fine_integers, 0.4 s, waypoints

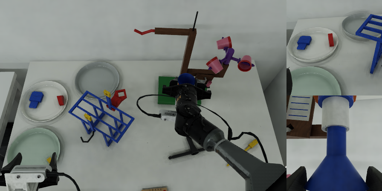R 437 -136 219, 85 -13 -50, 15 99 0, 57. L 192 301 208, 93 4 -35, 2 -100 -6, 88. Camera -12 5 912, 50 0 -87, 0 -100 0
43680,-13588,21852,1575,20948,-867,5664,19156,30110,20836,-25330,323,-17488,8783

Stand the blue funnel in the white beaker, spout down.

43798,-13829,20841,1777,20890,-928,4640,19144,30065,20790,-25440,385,-17542,8822
